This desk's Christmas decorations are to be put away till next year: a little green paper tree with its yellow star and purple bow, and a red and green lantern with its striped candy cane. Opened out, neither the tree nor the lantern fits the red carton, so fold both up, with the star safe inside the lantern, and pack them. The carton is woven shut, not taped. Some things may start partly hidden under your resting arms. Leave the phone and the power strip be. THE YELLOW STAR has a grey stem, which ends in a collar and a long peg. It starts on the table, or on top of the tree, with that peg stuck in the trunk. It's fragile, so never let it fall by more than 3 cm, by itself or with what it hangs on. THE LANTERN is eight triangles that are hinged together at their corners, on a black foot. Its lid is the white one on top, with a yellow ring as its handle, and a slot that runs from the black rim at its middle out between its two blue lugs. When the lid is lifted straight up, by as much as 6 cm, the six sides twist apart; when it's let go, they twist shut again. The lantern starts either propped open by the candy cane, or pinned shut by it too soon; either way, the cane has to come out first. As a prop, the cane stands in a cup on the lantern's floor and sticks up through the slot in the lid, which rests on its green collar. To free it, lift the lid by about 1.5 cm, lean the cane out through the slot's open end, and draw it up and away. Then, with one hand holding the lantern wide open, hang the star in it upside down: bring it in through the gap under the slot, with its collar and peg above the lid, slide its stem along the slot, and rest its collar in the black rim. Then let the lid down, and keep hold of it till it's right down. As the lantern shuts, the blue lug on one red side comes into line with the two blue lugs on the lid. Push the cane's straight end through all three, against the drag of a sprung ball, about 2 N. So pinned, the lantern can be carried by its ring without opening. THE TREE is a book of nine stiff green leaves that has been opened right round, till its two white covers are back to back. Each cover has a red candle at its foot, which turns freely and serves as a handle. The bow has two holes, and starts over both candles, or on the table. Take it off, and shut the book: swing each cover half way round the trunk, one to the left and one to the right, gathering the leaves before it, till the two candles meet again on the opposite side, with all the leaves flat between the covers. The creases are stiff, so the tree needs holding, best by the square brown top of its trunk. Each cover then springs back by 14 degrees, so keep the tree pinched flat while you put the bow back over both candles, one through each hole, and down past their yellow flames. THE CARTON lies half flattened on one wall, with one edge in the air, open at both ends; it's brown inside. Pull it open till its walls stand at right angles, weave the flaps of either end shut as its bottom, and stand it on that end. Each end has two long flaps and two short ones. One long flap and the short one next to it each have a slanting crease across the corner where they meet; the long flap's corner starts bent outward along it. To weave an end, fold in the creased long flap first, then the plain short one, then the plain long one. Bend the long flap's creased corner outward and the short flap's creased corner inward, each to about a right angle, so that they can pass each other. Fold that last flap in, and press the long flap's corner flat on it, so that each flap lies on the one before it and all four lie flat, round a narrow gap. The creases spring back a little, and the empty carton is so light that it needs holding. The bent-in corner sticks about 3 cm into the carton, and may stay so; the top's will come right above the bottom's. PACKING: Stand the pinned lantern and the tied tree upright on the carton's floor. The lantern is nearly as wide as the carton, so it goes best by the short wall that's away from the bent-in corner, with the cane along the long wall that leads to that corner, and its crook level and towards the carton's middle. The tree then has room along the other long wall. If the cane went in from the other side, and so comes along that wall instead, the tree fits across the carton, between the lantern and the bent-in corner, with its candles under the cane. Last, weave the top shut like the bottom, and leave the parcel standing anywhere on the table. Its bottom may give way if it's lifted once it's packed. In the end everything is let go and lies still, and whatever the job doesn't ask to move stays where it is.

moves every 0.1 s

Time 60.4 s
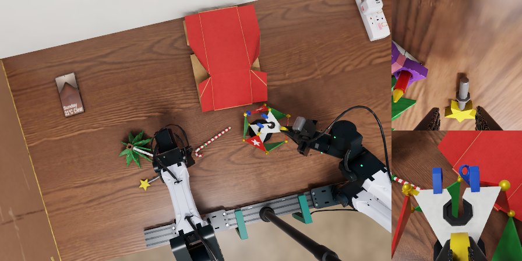C582 R569718282423551538544499590010 L472745246474595482553499415025

L493495503
L496497502
L498499501
hold
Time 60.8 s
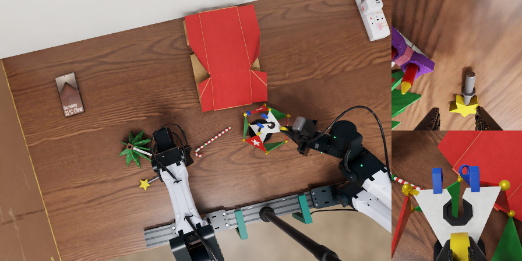C582 R569718282423551538544499590010 L471744246472594482553500415025

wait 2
L496508492501502501500
L493516484501503501500
L491523477500504500500
L492522475498506500500
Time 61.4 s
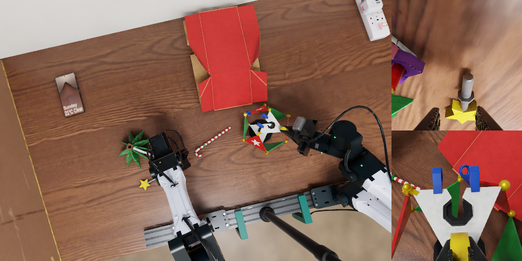C582 R569718282423551538544499590010 L468749243471594483553501415025

L496515482499505500500
L499514485498505499500
L500515488498503499500
L501516488497502498500
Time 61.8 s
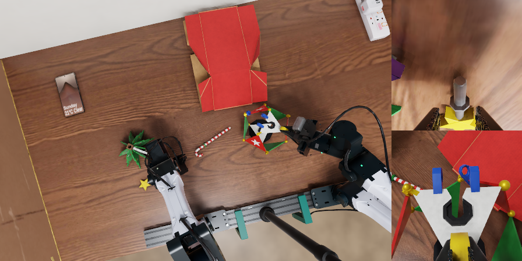C582 R569718282423551538544499590010 L466753240470594484550501413025

L503514488497502498500
L502514491498501499500
L500513494
L499513495
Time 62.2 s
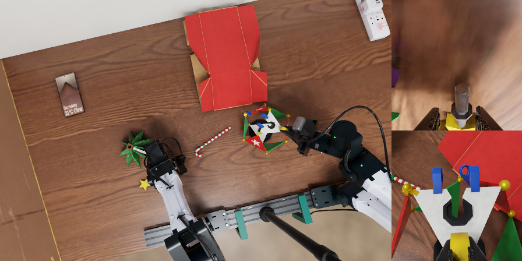C582 R569718282423551538544499590010 L465755240470594484549501413025

L501511493499501499500
L501511493
L501512492
L501512492
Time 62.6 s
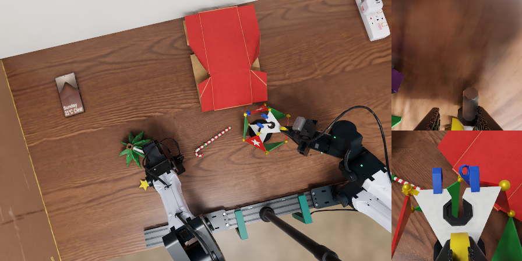C582 R569718282423551538544499590010 L463756241469594485548502412025

L503511491497500498500
L505510491497500498500
L505510491497500498500
L505509492498500498500
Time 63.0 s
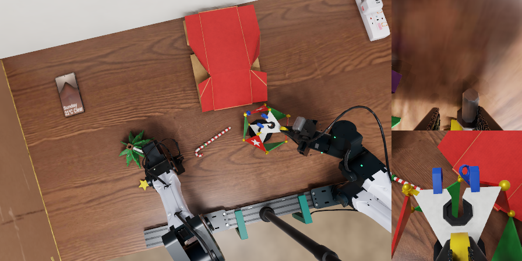C582 R569718282423551538544499590010 L463757241469594485548502412025

L505509492498500498500
L505509492498499498500
L505509492498499498500
L505509492498499498500
L507513489497499497500
L509515487497499496500
L511517485497499496500
L511517485497499496500
L510514487497499496500
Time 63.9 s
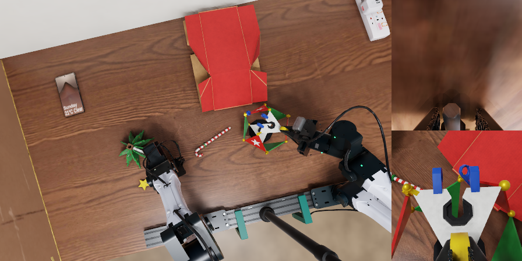C582 R569718282423551538544499590010 L464759238470594482548499412025

L507509492499499497500
L504504496500499498500
L501500500501500500500
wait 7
L501500500501500499475
L501500499501500500475
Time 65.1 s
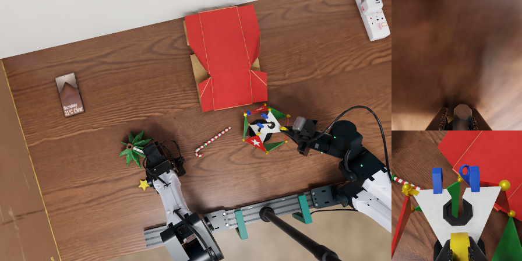C582 R569718282423551538544499590010 L464759239470594482548499412015

L502500499500500499486
L502500499500500499486
L502500499500500499486
L502500499
L502500499
L502500499
hold
L498477503502500501490
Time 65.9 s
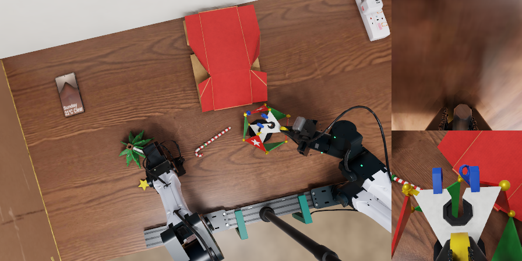C582 R569718282423551538544499590010 L464759238471594482548498412015

L495453508504500503490
L496443517506501504490
L497445525508503505490
L507460527511501501490
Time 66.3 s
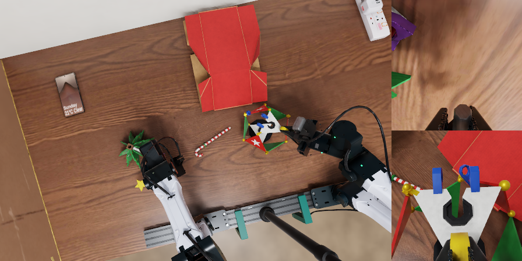C582 R569718282423551538544499590010 L464743240469594486547502412015

L514469533517499499490
L516475542522496499490
L518479546524494498490
L514485537519494498490
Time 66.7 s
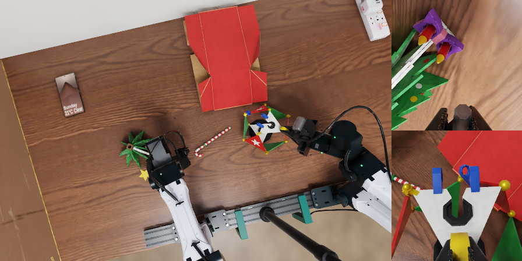C582 R569718282423551538544499590010 L469736250470595503548518414015

L516484538520494497490
L519480541521494496490
L517481537519495496490
L520479537520494494490
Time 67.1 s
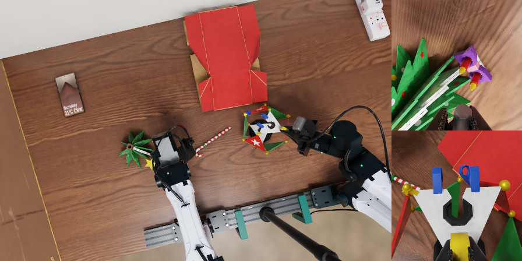C582 R569718282423551538544499590010 L473733259472594518552531420015

L523478538521494493490
L521479534518495494490
L524477533518496492490
L527476535519496491490
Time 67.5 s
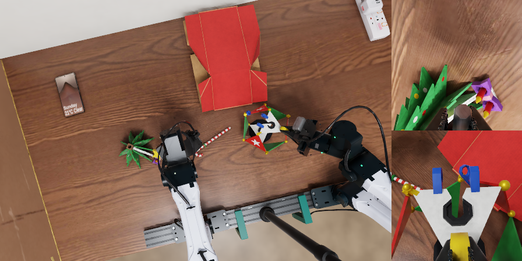C582 R569718282423551538544499590010 L479729267476592532557540428015

L525477532518497492490
L528475531518496490490
L531473530518497488490
L528475527516497488490
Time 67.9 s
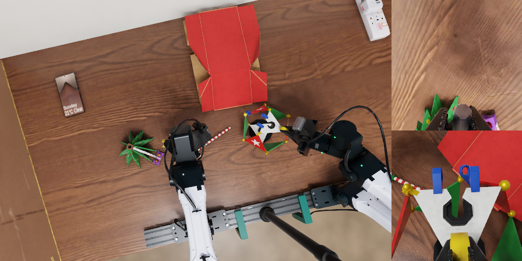C582 R569718282423551538544499590010 L487725275483587546562546436015

L532479524515497486490
L538485523515498484490
L544482523515499482490
L546482518513499480490
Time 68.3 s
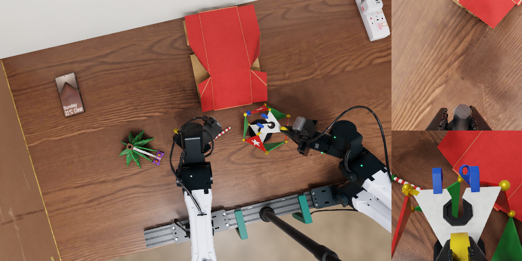C582 R569718282423551538544499590010 L496719282492580559567548444015

L537488511509499483490
L536486511509500483490
L539485511510500482490
L535489509508501484490
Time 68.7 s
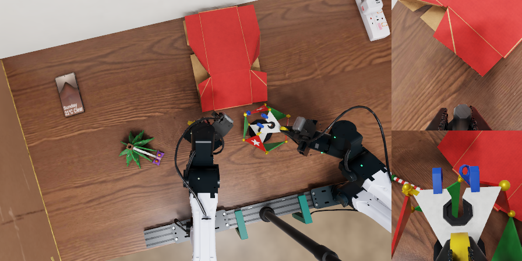C582 R569718282423551538544499590010 L506714287504572569574545449015

L537489505506502483490
L539487504506502482490
L536488503505503484490
L537487501505503482490
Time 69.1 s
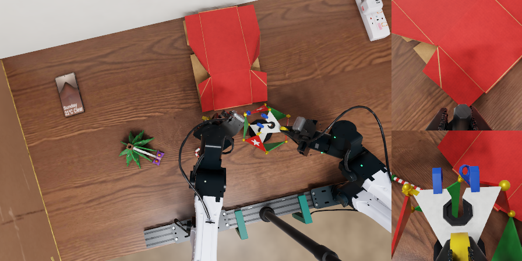C582 R569718282423551538544499590010 L517708290517563576579537451015

L540486501505504481490
L536489500503504483490
L537488497502505482490
L540486495503505480490
